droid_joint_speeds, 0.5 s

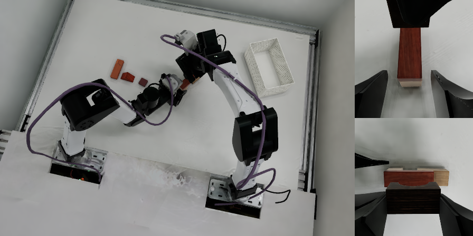R joints 26 111 90 -35 -15 -22, 400 -53 127, 32 48 -82, 82 -57 -1, 59. L joints -46 118 40 66 -10 -1, 357 -17 50, 80 -56 -23, -57 -82 0, 51. Camera -31 -84 998, 26 5 -96, 21 -98 0

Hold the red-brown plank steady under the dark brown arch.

[0.00, 0.01, -0.05, 0.06, 0.00, -0.01, 0.50, 0.00, 0.00, 0.00, 0.00, 0.00, 0.00, 0.45]
